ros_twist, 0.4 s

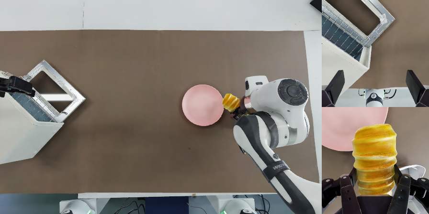R 520 -352 86, -2 -3 -100, 75 -66 1, 65. L 540 413 317, -13 -1 -99, 1 -100 1, 88. Camera 442 -20 846, 11 0 -99, 0 -100 0

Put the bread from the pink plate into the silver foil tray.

right_twist: {linear: {x: -0.018, y: -0.120, z: 0.000}, angular: {x: 0.00, y: 0.00, z: 0.25}}
right_gripper: {position: 0.026}
left_twist: {linear: {x: 0.000, y: 0.000, z: 0.000}, angular: {x: 0.00, y: 0.00, z: 0.00}}
left_gripper: {position: 0.088}
